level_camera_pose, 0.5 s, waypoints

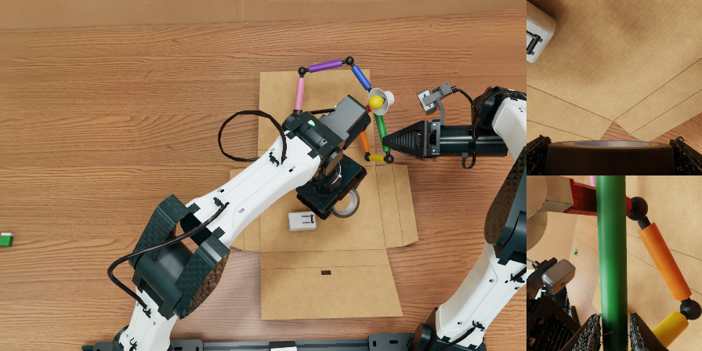R 231 762 358, -93 34 15, 37 89 28, 13. L 134 787 255, 36 93 -11, 68 -19 71, 61. Camera 895, -1 93 36, 100 1 0
R558690340407534515537589528013 L533697314536593489568481571061

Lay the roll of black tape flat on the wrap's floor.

R558690340407533515536589529000 L541703312536589471562501579020
